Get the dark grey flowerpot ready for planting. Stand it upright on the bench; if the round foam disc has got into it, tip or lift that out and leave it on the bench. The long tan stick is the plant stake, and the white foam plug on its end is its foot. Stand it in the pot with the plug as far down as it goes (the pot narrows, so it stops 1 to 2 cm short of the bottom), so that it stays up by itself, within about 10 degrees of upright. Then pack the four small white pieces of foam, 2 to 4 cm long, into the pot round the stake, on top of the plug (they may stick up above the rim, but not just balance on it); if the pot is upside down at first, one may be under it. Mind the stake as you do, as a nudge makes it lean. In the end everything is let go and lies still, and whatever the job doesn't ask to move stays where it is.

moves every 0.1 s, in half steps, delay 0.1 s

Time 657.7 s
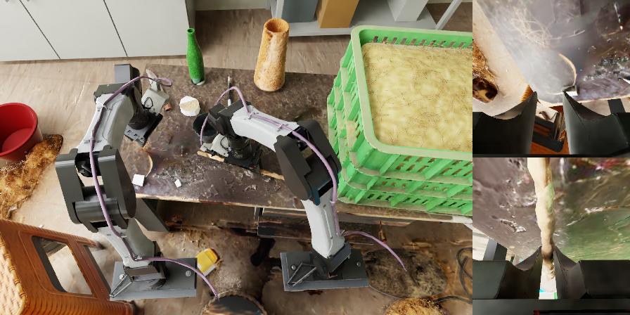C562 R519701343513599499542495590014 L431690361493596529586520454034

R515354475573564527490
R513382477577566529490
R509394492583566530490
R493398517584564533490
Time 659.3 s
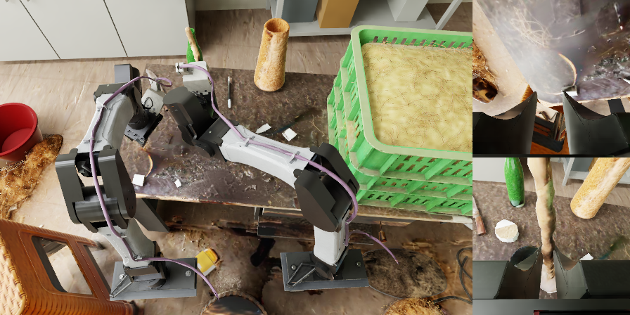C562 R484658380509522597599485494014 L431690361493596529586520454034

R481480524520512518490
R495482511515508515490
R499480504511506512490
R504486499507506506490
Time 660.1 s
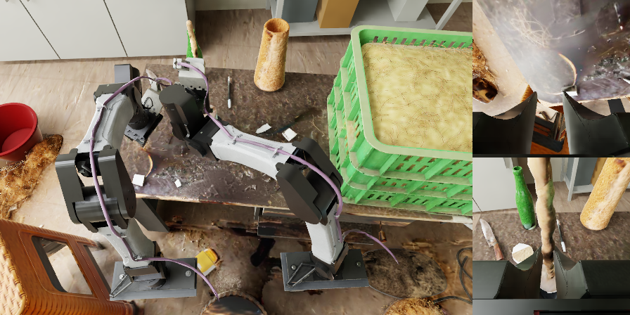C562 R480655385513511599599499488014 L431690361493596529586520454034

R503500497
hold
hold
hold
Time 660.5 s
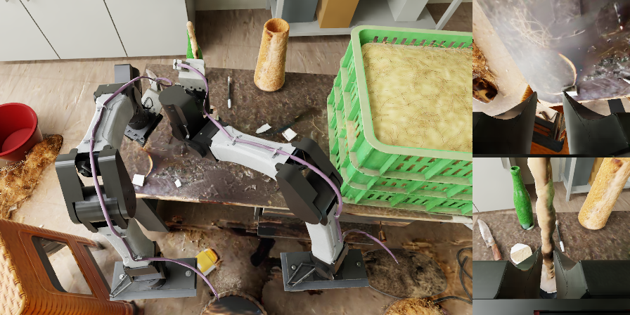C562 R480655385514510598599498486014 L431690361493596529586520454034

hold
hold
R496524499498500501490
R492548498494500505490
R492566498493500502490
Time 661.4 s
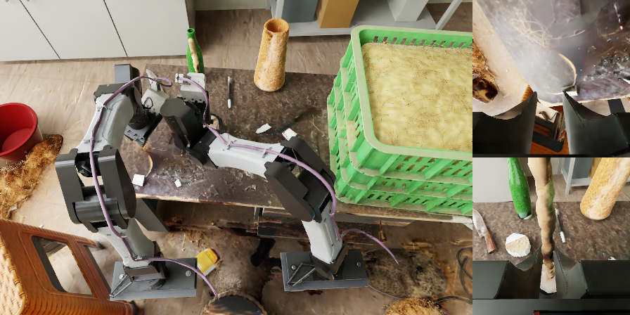C562 R480669384514513598599497486014 L431690361493596529586520454034

R498526501501500504490
R498522501
R498522501
R498526499
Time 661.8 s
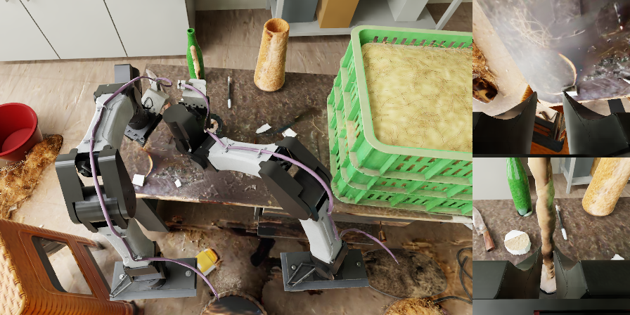C562 R480673384514513598599498486014 L431690361493596529586520454034

R498526499
R498526501499498502490
R496528501
R496526501498498501490
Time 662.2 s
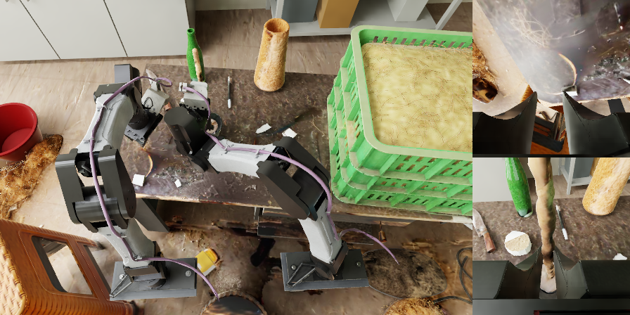C562 R480673384515511598599501485014 L431690361493596529586520454034

R496526501
R496526501
R496526501
R496524501
R496524501
R496520501
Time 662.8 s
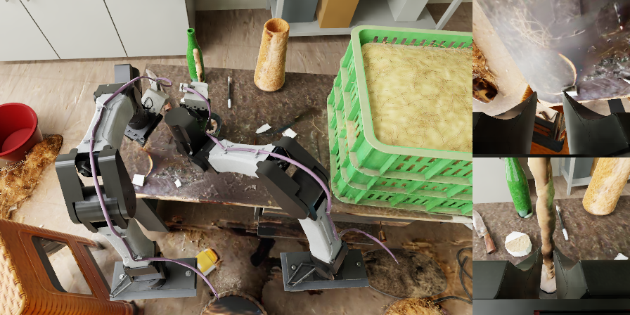C562 R480673384515510598599502485014 L431690361493596529586520454034

R496518501
R496518501
R496518501
R496518501497496497531
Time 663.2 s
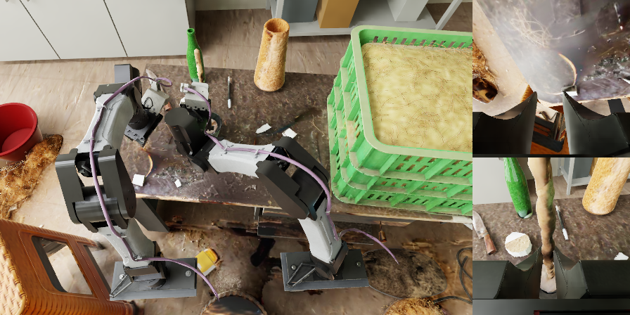C562 R480673384516510598599502484014 L431690361493596529586520454034

R496518501497496497531
R502510499498500499523
R513468499504508507500
R509446482509508511500
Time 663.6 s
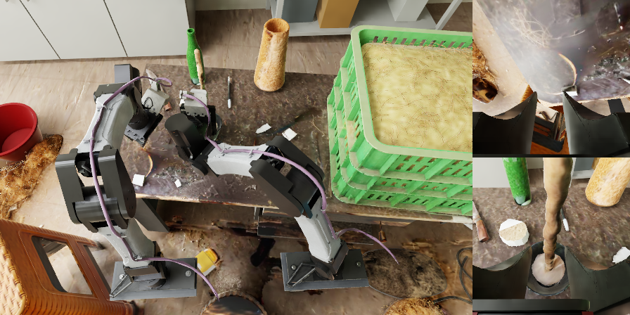C562 R479682384514515598599497487044 L431690361493596529586520454034

R507440462511510513500
R495432444514506523500
R485416435517504536500
R501410446514506552500
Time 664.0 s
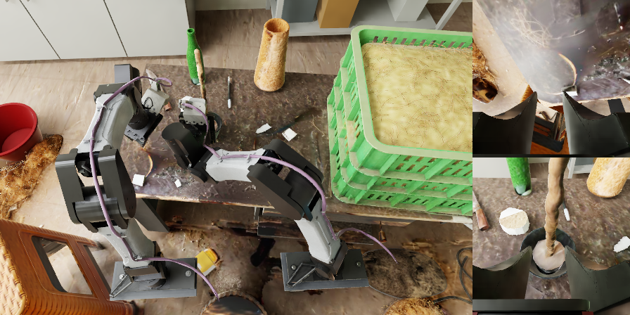C562 R477685376511517598599499489044 L431690361493596529586520454034

R520412458509510561500
R552432471500514558500
R568450480492516556500
R562464495484514556500 L501500496501486498500
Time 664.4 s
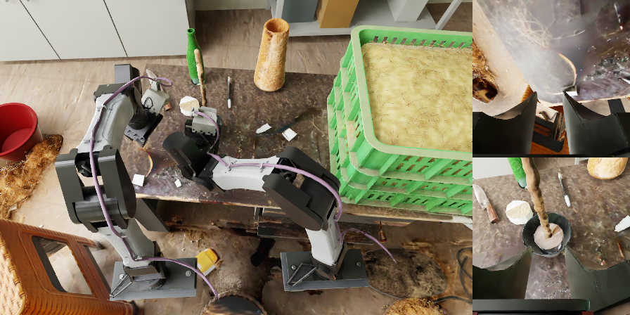C562 R483685367511526596598514485044 L431690361493596529586520454034

R556470514481516557500 L502502494501474496500
R544476529475518559500 L510504486502452492506
R534482535468520560500 L516504480503434490506
R527476558465524565500 L534508470501418488500
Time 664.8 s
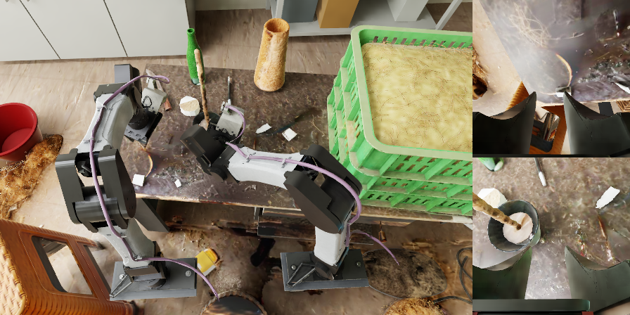C562 R495693367516546587593521471044 L432690361492596528592518466037

R516462580465530569500 L545512461500408485500
R527470595463534562500 L558516452499402483500
R536484600461536555500 L560518444497396480500
R541482597466534546500 L560514443497392480500
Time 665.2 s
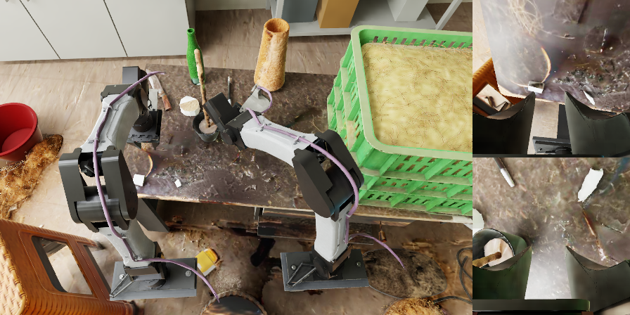C562 R507698378519576562576528442044 L440692356489597522599508514039

R544472594470534539500 L560512443497390480500
R542466579475528528500 L560512443495390480500
R540462572482524520500 L560514443495390482500
R533462551484516512500 L557516441492394483500
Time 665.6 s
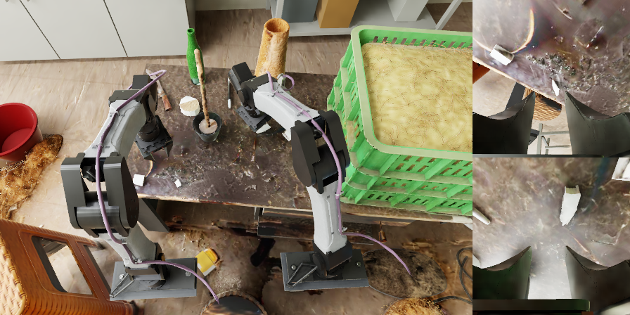C562 R518702387520592535559517421044 L449693348490599513579500562039

R526462539484512506500 L555516441492400483500
R526462524485508502500 L544522440491424489500
R529466521490506499500 L537526438488446492500
R530476513494504498500 L523536448488468497500
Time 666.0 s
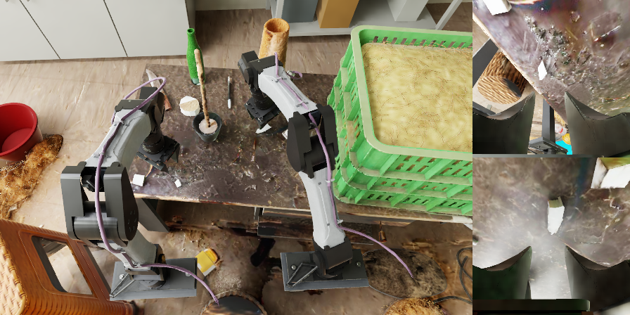C562 R523703387522597514554500416044 L456696341492600506547499588039

R531488509497502497500 L514542458490480499500
R520484516505500497500 L508534473494490500500
R511478526513500499500 L507522490500496500500
R506470529515498500500 L505514491
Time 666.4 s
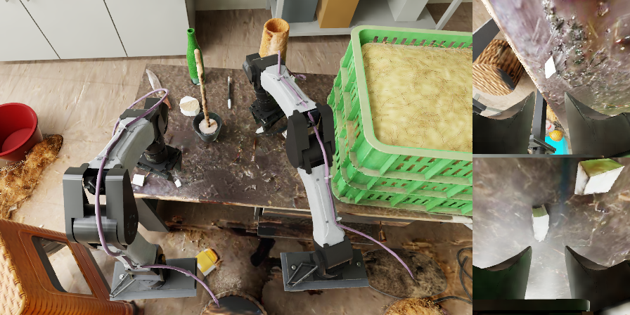C562 R526706385524597507552493415044 L457700338493600503540500592039

R507468525513498499500 L504514485
R507468525513498499500 L503512482
R506468529515498500500 L503512482
R506466529516498501500 L503512482
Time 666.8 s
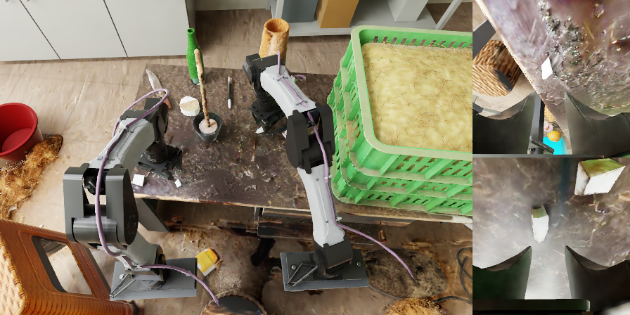C562 R526707385524597507552493415044 L457700338494600503539500592039

R506464529516498501500 L503510482
R508466523513498499500 L504506487
R507466519513498499500 L502502494
R506474514509498498500
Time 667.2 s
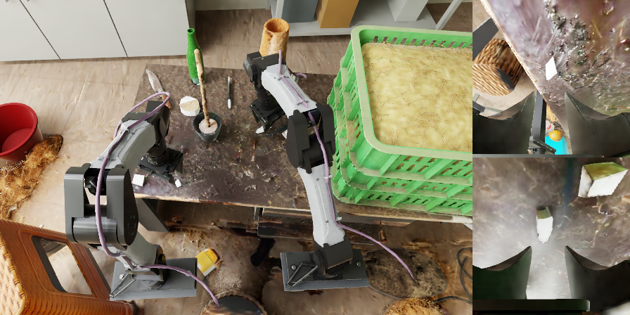C562 R526705387523597510552496414044 L458702336493600501540502592039

R505478506507498498500
R503480505
R501482502
R500488500
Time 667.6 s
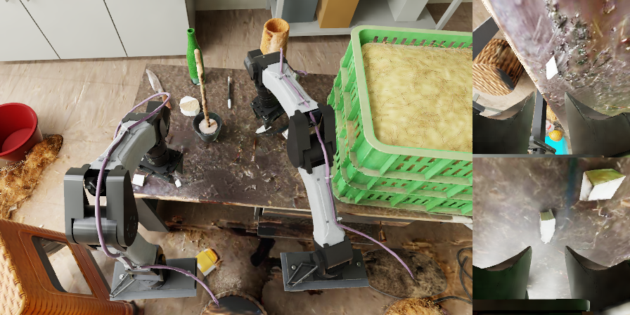C562 R527704388524596512552497415044 L458702336493600501540501592039

R500496500
hold
R499504498
R499504498
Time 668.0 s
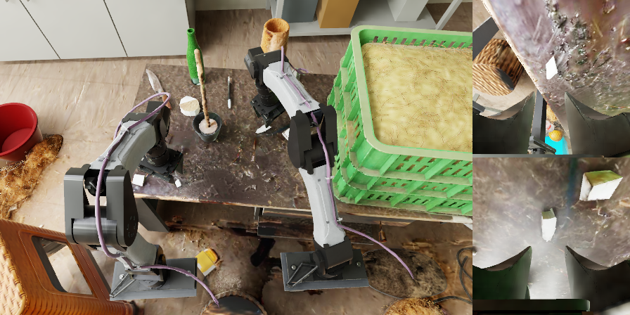C562 R527702388524596514552499415044 L457702336493600501540501592039

R499504498
R501504498
R501504498
R499504498
R499504498
R501504498
R501504498 L498522493496500501500
R499504498 L498546487491500502500
R501504498 L496558486491500502500
R501504498 L496562493491500502500
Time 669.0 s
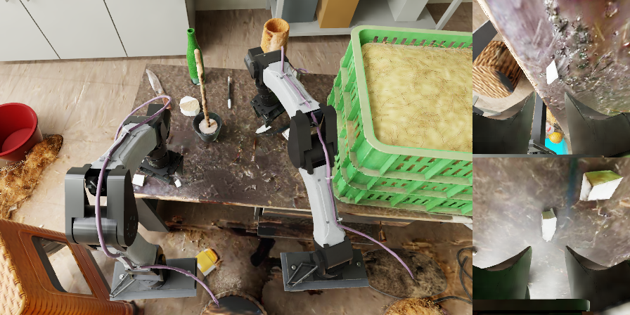C562 R527702388524596514552499415044 L457705336493600502540501592039

R501504498 L497558497492500500500
R501504498 L497552497494500500500
R501504498 L496538499
R499504498 L496530499494500500500
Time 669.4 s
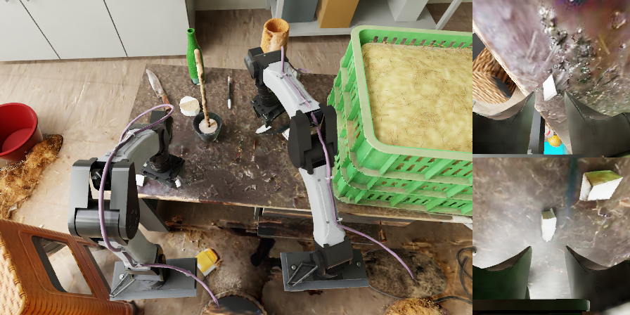C562 R527702388524596513552499415044 L457712337492600504540500592039

L496522499
L495518496494500500500
L496518493494500500500
L496518493494500500500
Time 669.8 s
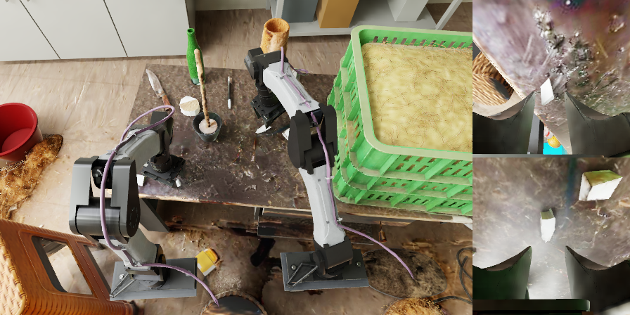C562 R527702388524596513552498415044 L457713338493600505540499592039

L496516493492500500500
L495514494492500500500
L497512495494500500468
L499506498498500499468
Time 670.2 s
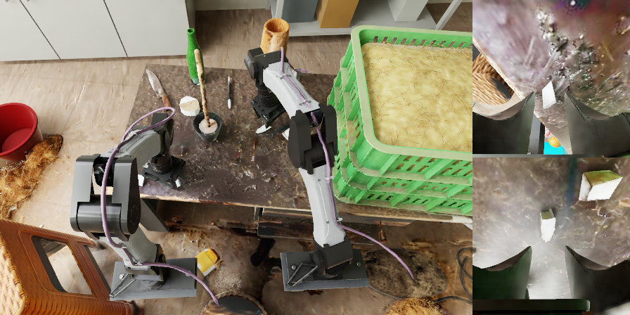C562 R527702388524596513552498415044 L457715337492600502540501592025

L499500504500500500483
L498496506502500501500
L505474518505492497500
L510452532508484494500
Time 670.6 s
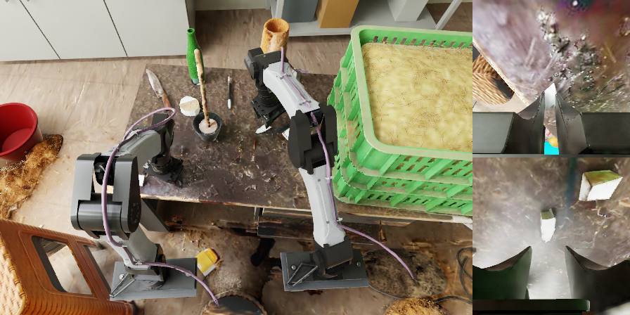C562 R527702388524596513552498415044 L457715337492600501540502592012

L519424564510468488490
L526406591511454482490
L530414611506444479490
L532434613498438477490
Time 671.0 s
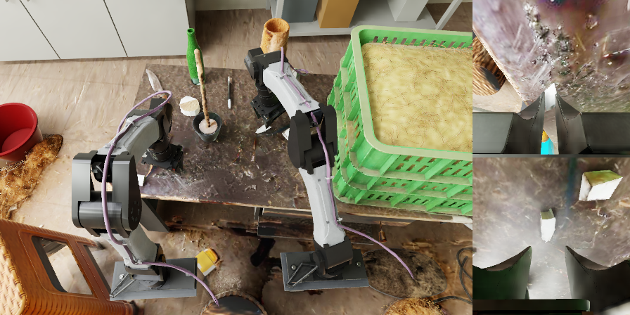C562 R527702388524596513552498415044 L459702347496600502524499597012

L532446613497438476490
L532448613498440477490
L527448608500444479490
L524452598499450481490
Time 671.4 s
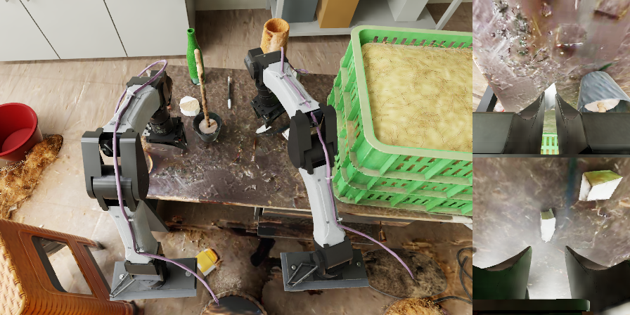C562 R527702388524596513552498415044 L463695364504600498497502600012

L525466578498460485490
L528476562497470489504
L538492542496482491500
L547502532498490493490
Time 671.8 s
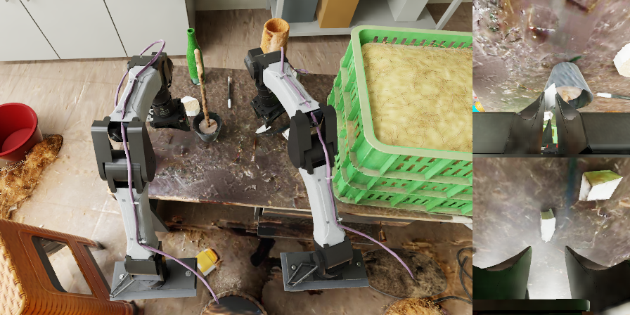C562 R527702388524596513552498415044 L465692374507600496483505598012

L544504519498496493490
L537500515500498494504
L524494511502498494500
L516492509502496494490
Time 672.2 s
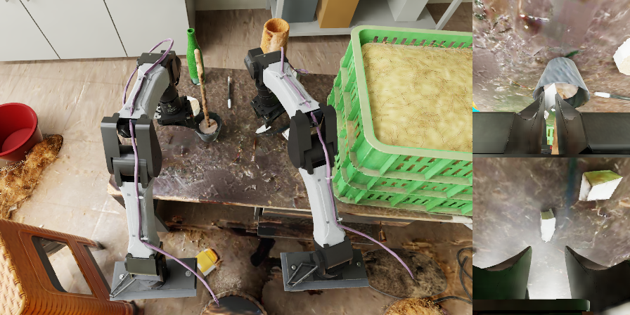C562 R527702388524596513552498415044 L469694377508600495482506598012

L517492507502496494490
L517492507502498494504
L517492507502498494500
L517492507502498494490
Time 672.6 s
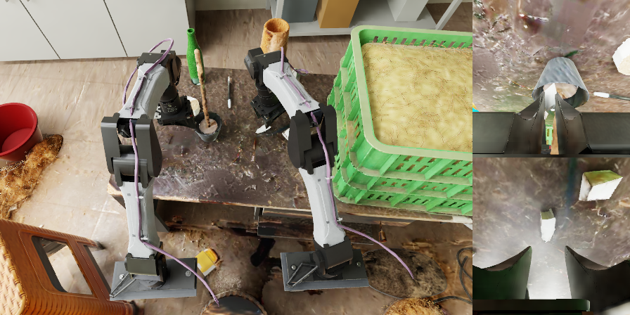C562 R527702388524596513552498415044 L469693377508600495481506598012

L513494504
L508496502499498496504
L504498501
L502500501500500500490
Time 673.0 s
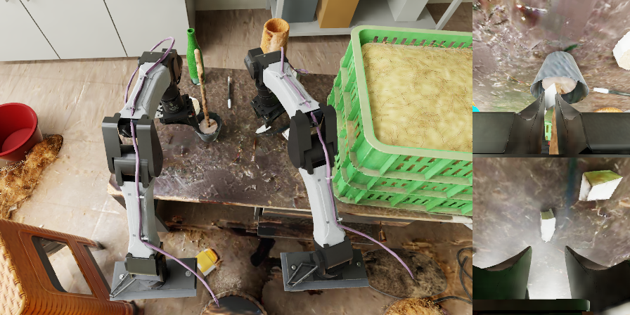C562 R527702388524596513552498415044 L471692378511599496481506598012

hold
L499500498500500500504
L506514502
L515526504498500501490
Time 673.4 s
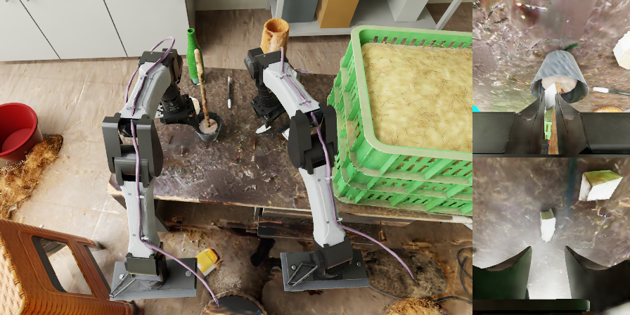C562 R527702388524596513552498415044 L471692378511599496480506598012

L516536501
L515544500496500501504
L506536502
L501532498496500501490
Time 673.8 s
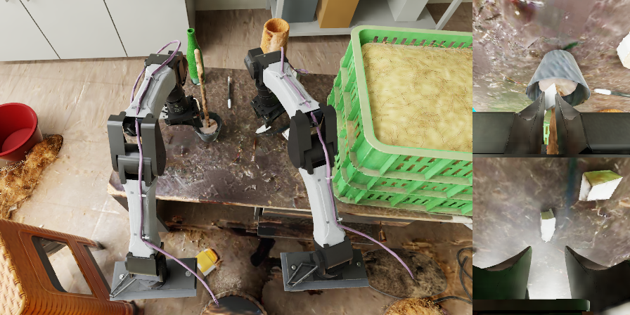C562 R527702388524596513552498415044 L474696379511599496481506598012

L499524498
L499518498498500501504
L499514496
L499514496499500502490
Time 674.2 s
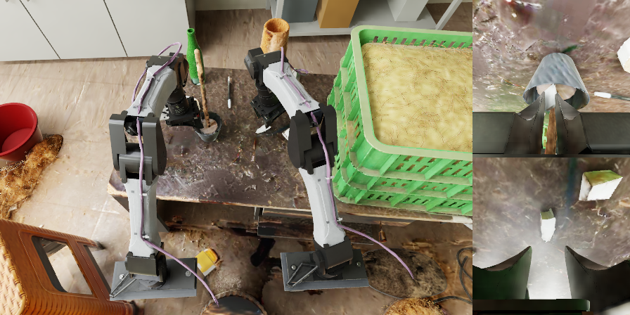C562 R527702388524596513552498415044 L474698380511599496481506598012

L500514494
L498514491498500501504
L497504495500502500514
L498496501502502501509
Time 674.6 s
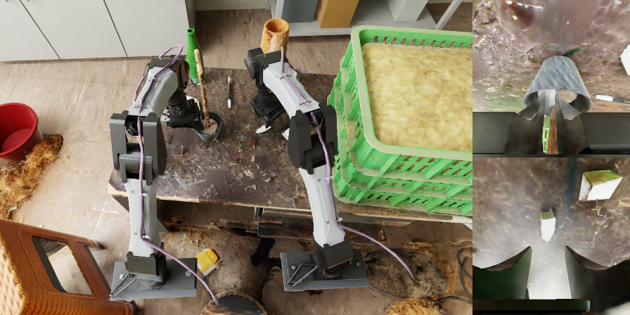C562 R527702388524596513552498415044 L474700379511599495481507598014

L494472500506506500505
L489450501508510500500
L460426480511528505500
L432406462516546509500
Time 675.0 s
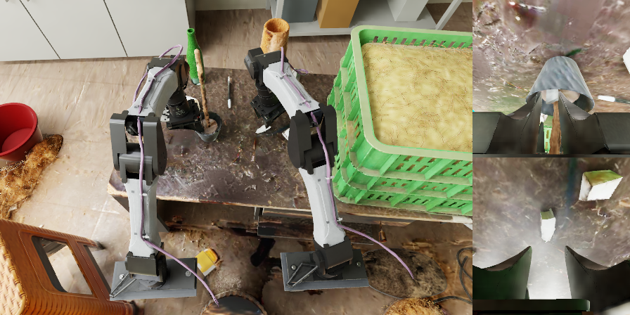C562 R527702388524596513552498415044 L474698377510599492485509598021

L407414433519568512540
L389426408518582516540
L399458402520596518524
L413484412524606519500
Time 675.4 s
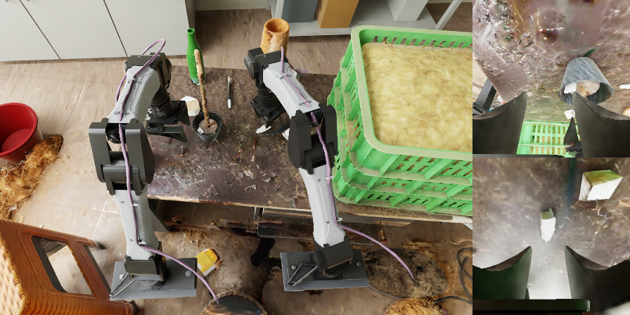C562 R527702388524596513552498415044 L461689364505600496517503599061

L423498421526612518500
L424498424528614518500
L424496432532614518500
L425496435534614518500
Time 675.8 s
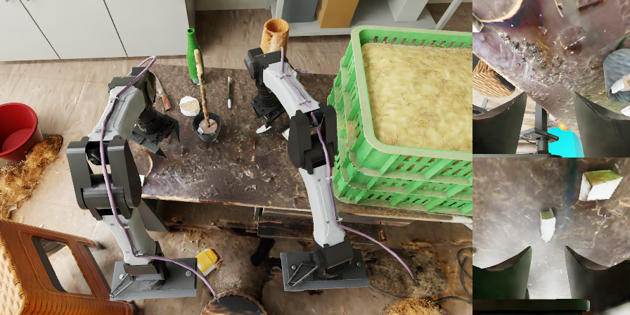C562 R527702388524596513552498415044 L451693353502599510564491577062

L430498438534614518500
L438500442534614518500
L442500450536612519500
L444498457538610519500
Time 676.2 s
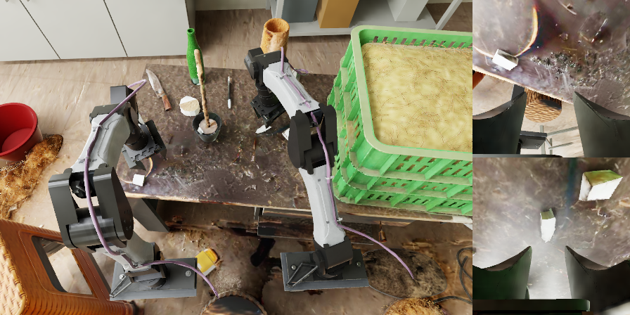C562 R527702388524596513552498415044 L441695345503597524591487539062

L441498460538604521500
L440498464539600524500
L445506465530572519500
L451510467521544514500
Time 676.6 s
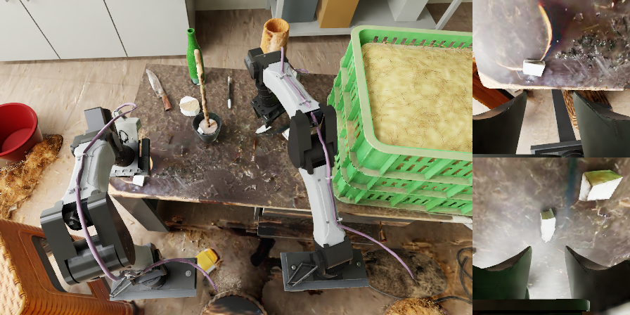C562 R527702388524596513552498415044 L430698336510592538599493491062

L471518483514526508500
L486520498511518505500
L495510511513514506500
L494502513512510503500
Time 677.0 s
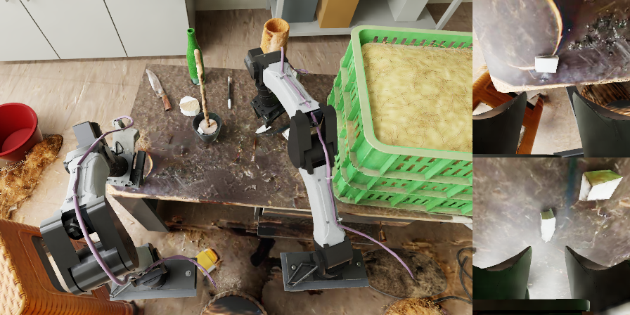C562 R527702388524596513552498415044 L426702335511591541598497482062

L495498509508506502500
L496498505506506502500
L497498503506504502500
L498498501504504501500
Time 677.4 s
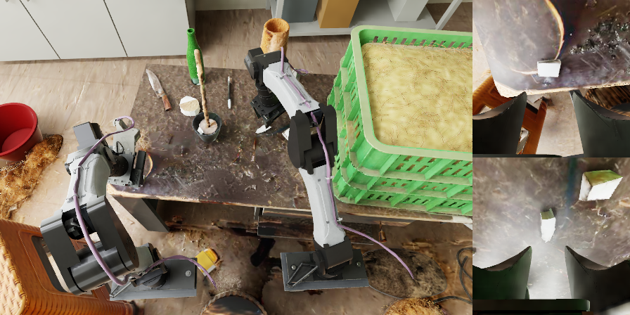C562 R527702388524596513552498415044 L426702336510590543598498480062

hold
hold
hold
R506520495496498499500
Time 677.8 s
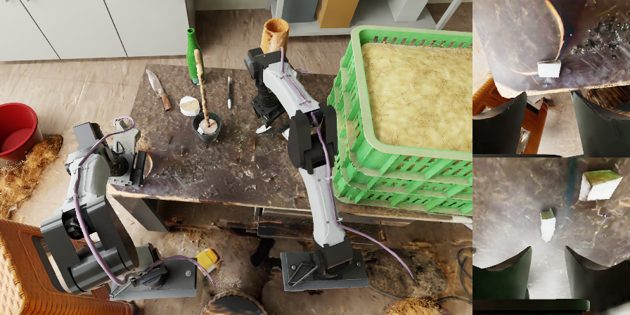C562 R527702388524596513552498415044 L426702336511590543598499479062

R513540489492496498500
R515552492492496498500 L499496502
R515552498 L499496502
R515544506498498501500
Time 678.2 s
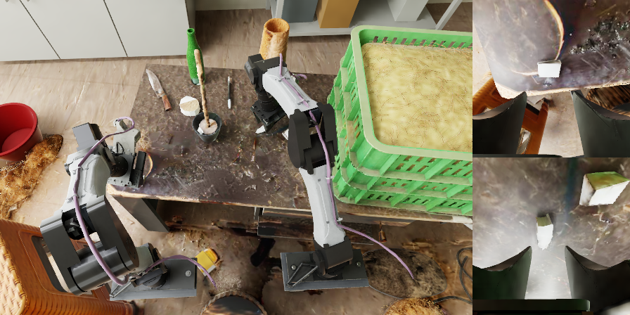C562 R528709388524596512554497416044 L426702336511589543598498478062

R515544506498500501500
R512536508500500500500
R509530505
R506522500
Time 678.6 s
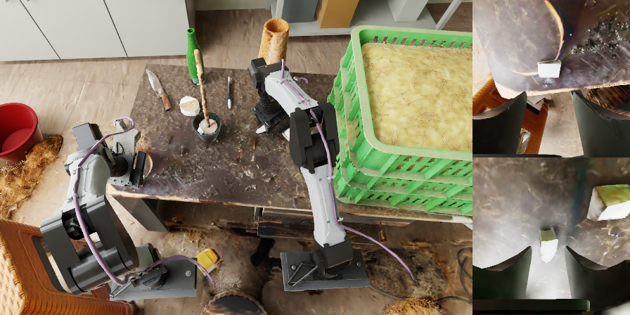C562 R529713390523596514553499415044 L426702336511589543598499478062

R506518502
R506518500
R506518502
R506518502
R506518502
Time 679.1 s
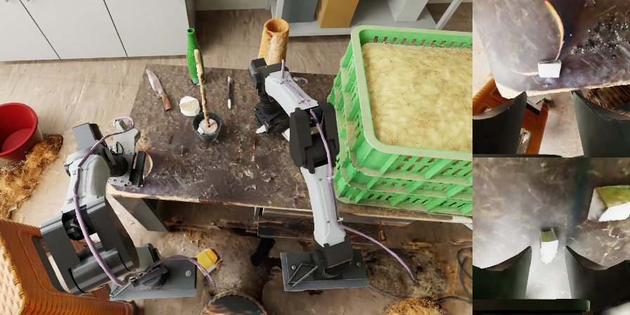C562 R529713390523596514554499416044 L426702336511589544598499478062

R506518502498500499465
R503510503500500500465
R501506502500500500481
R501504502500500500487
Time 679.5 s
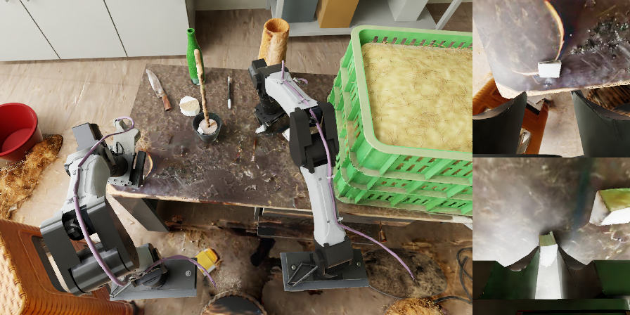C562 R529714390523596514554499416022 L426702336511589544598499478062

R486470506504510509487
R470436510507518521487
R438400484509528534490
R412380458511536543490
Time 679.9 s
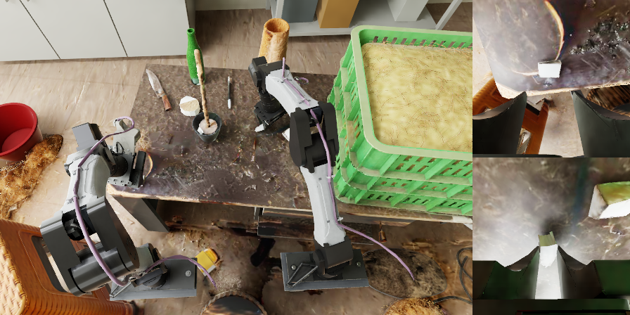C562 R527711390518598512549502413022 L426702336511589544598499478062

R391372429513540549490
R373370413516540553490
R364388415520534552490
R367408420519530551490
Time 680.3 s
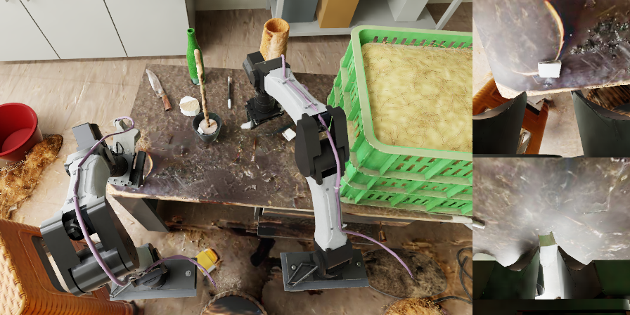C562 R511695379499598518532518407022 L426702336511589544598499478062

R383432437517518542490
R394448450515506535490
R422464488513504527490
R447476518511504520490
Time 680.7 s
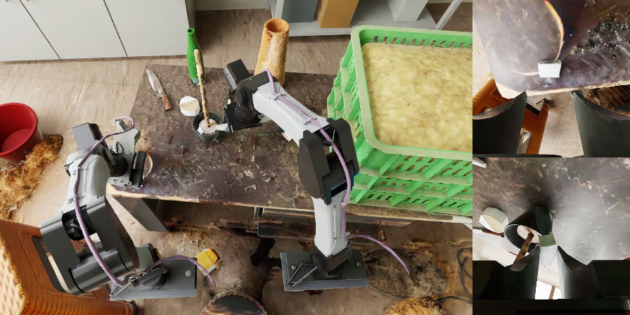C562 R493689373483594528524532408022 L426702336511589544598499478062

R470480525509504513490
R477484521505504510490
R482484513504502507490
R483478508504502507490
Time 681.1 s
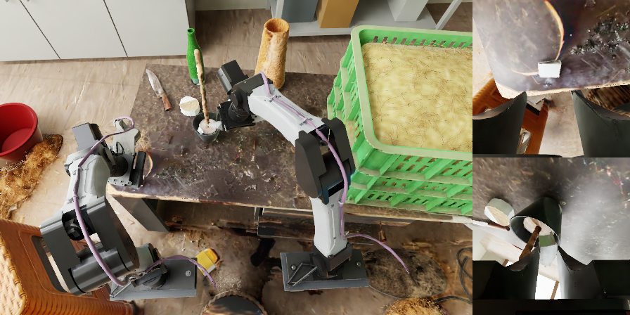C562 R491690376480593530522534409022 L426702336511589544598499478062

R486476506504502507490
R486476504504502507490
R486478504504500507490
R486478504504500507490
